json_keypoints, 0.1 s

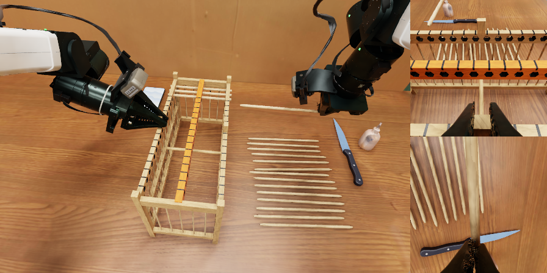R 426 -278 176, 30 -2 -95, 95 -3 30, 5. L 352 79 187, -3 -91 -41, -100 4 0, 12. Camera 23 -31 523, 66 3 -75, 7 -100 2
{"right": {"points": [390.3, -275.4, 290.0, 414.6, -277.4, 171.8, 438.2, -278.2, 179.3]}, "left": {"points": [355.7, 189.0, 235.5, 335.8, 79.9, 186.9, 367.7, 78.8, 186.9]}}

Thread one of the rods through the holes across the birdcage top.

{"right": {"points": [392.7, -263.3, 289.9, 419.1, -267.5, 172.5, 438.2, -268.4, 178.6]}, "left": {"points": [357.5, 189.0, 230.5, 341.8, 80.7, 180.3, 361.7, 79.8, 179.9]}}
